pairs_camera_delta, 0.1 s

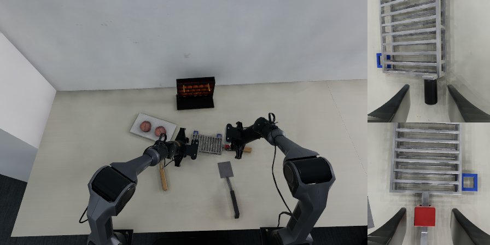R 203 98 935, -39 37 84, 15 -88 45, 43. L 12 108 939, 36 6 93, -15 99 -1, 36. Camera 915, -2 -46 -89

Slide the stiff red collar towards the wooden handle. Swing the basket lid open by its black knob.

R: position x=-3 y=+6 z=+8 rotation rx=+0.2 ry=+0.2 rz=-0.4 grip=-1 | L: position x=+0 y=+4 z=+7 rotation rx=+0.0 ry=-0.2 rz=+0.1 grip=-1
